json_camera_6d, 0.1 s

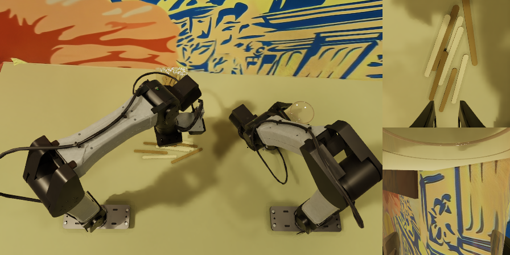R 323 -33 835, 81 -38 45, -52 -81 28, 77. L -62 24 791, 2 33 94, 20 92 -32, 22. Camera 880, -3 -32 -95
{"right": {"position": [0.323, -0.033, 0.835], "rotation": [-0.256, 0.458, 0.851, -0.525, -0.805, 0.276], "gripper": 0.077}, "left": {"position": [-0.062, 0.024, 0.791], "rotation": [0.980, -0.194, 0.049, 0.199, 0.925, -0.325], "gripper": 0.022}}

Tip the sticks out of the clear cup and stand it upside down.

{"right": {"position": [0.317, -0.030, 0.844], "rotation": [-0.275, 0.484, 0.831, -0.525, -0.800, 0.292], "gripper": 0.098}, "left": {"position": [-0.058, 0.026, 0.797], "rotation": [0.985, -0.169, 0.040, 0.173, 0.929, -0.326], "gripper": 0.021}}
